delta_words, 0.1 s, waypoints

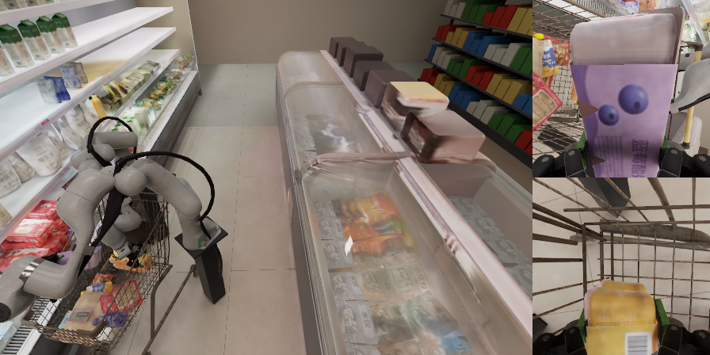R -735 1379 918, 36 93 8, -12 13 -98, 67. L -834 940 608, -24 55 80, -7 -83 55, 66. Camera 1426, 0 62 78, 100 0 0

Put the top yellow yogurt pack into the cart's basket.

R left 6 down 31 near 5 tipnear 1 cw 1 tipleft 2 close 11 L right 0 tipaway 0 close 10
